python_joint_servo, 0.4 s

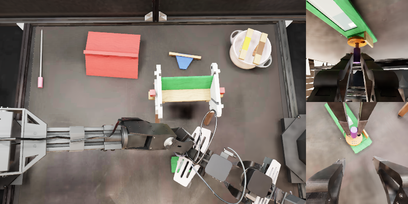R joints 44 -6 62 -68 42 127, -66 -207 48, 30 58 -76, 89 -46 0, 46. L joints 3 39 -8 -48 30 69, -44 -151 47, -34 -62 -70, 88 -47 -2, 11. Camera 4 -1 705, 20 1 -98, -1 -100 -1
right.servo_j([0.772, -0.101, 1.091, -1.192, 0.733, 2.222])
right.gripper.move(0.046)
left.servo_j([0.046, 0.680, -0.147, -0.842, 0.530, 1.200])
left.gripper.move(0.011)

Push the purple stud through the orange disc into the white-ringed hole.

right.gripper.move(0.047)
left.servo_j([0.047, 0.698, -0.160, -0.811, 0.535, 1.174])
left.gripper.move(0.000)
